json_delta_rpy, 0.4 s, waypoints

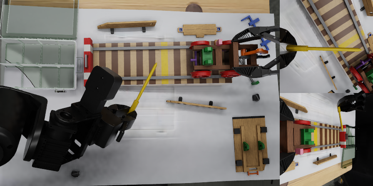R 421 -282 148, 0 80 -61, 100 0 0, 60. L 283 -30 97, 14 -54 -83, -57 -73 38, 11. Camera 295 -1 699, 7 -10 -99, -1 -100 9

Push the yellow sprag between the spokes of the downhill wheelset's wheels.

{"right": {"position": {"x": 0.0, "y": 0.0, "z": 0.1}, "grip": 0.21}, "left": {"position": {"x": -43.6, "y": -113.7, "z": 9.1}, "rotation": {"roll": -13.5, "pitch": 18.9, "yaw": 11.7}, "grip": 0.00}}
